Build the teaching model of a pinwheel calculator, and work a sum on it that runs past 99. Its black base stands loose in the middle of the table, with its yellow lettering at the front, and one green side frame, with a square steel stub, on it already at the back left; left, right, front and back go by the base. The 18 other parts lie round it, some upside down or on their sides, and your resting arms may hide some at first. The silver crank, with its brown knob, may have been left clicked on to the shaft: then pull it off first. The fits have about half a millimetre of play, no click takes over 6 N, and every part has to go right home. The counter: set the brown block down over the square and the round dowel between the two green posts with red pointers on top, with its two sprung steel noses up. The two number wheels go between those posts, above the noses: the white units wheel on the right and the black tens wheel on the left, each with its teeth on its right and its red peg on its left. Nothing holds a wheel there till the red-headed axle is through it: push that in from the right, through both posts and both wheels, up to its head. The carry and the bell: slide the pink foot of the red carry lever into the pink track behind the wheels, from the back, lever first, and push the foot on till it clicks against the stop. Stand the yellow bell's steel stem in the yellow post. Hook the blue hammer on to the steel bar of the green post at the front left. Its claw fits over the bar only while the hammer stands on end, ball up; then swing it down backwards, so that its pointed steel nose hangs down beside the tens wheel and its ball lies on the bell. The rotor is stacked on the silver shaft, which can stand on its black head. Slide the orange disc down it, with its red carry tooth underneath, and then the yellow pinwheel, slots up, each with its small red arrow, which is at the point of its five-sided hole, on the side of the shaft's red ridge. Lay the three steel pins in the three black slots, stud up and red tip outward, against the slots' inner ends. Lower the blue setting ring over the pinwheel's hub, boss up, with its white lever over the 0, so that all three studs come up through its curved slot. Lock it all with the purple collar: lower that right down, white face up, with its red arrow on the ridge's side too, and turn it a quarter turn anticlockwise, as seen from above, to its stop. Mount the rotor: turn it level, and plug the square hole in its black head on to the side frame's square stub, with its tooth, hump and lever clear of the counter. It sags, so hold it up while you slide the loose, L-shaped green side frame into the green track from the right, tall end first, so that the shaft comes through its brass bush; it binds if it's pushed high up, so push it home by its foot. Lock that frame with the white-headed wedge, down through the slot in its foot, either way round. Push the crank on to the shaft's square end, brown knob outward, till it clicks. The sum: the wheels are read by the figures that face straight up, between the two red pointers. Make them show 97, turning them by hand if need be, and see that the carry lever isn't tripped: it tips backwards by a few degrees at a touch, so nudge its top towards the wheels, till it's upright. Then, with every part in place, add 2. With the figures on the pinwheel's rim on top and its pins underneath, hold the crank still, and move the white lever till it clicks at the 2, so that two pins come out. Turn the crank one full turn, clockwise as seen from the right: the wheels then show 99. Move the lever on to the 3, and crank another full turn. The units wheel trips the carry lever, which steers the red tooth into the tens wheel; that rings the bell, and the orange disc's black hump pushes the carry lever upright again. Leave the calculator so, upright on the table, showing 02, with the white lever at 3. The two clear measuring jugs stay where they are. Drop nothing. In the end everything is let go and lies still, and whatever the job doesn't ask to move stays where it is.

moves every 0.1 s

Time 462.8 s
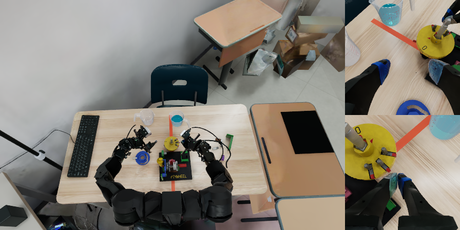C560 R507795371447570547567501574000e551737299 L469779372567557548559499419055e425725299

R497501499
R498501500
R497501500
R497501500
R496501499
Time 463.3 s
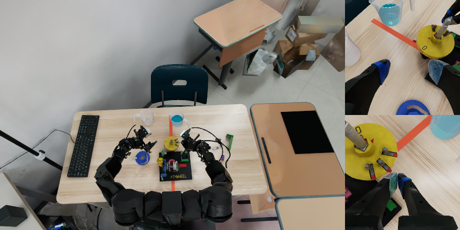C560 R507795371447571547567501574000e551737299 L469779372567557548559499419055e425725299

R498501500
R498500500e502497503
R498500500e503497503
hold
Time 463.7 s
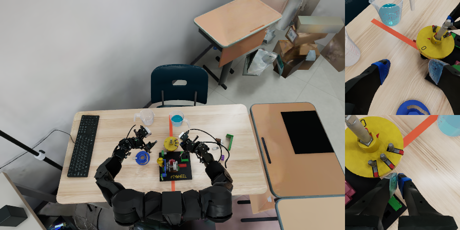C560 R505797368447572545566502575000e551737299 L469779372567557548559499419055e425725299

R500497504
R500498503
R500499502
hold
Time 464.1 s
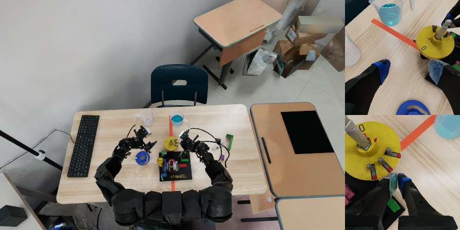C560 R505796370447571546567501574000e551737299 L469779372567557548559499419055e425725299

hold
hold
R508498500 L490506490497499504500
R516496501 L480512480493498508500
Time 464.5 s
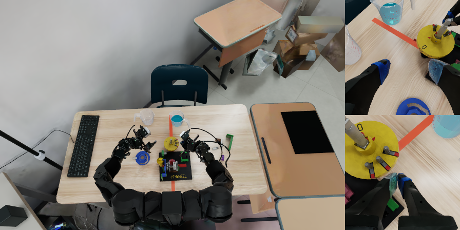C560 R507795370447571547567501574000e552736299 L467779371564560548560499420055e423724298

R518496501 L478513477492498509500
R514490498500500501500 L479514476493499508500
R512483495501499502500 L479514475494499507500
R512479495 L475516472493498508500
